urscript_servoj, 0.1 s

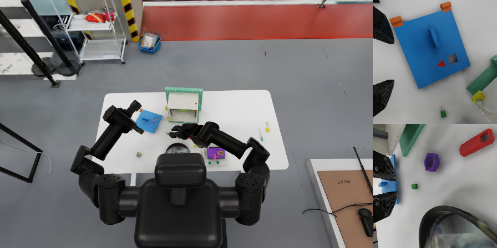R joints -48 -27 64 -96 133 -48 -3, 490 81 61, 36 62 -70, -87 49 -1, 19. L joints -40 43 -36 -100 2 81 -55, 504 281 69, 22 -24 -95, -66 -75 3, 61. Camera -122 -30 1256, 49 1 -87, 1 -100 -1
servoj([-0.8407, -0.4684, 1.1243, -1.6825, 2.3127, -0.8352, -0.0445]) # right
rq_move(204) # right
servoj([-0.6935, 0.7486, -0.6336, -1.7382, 0.0292, 1.4132, -0.9647]) # left
rq_move(91) # left

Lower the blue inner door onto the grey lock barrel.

rq_move(203) # right
servoj([-0.7827, 0.6200, -0.6313, -1.6048, -0.0073, 1.5345, -0.8990]) # left
rq_move(87) # left
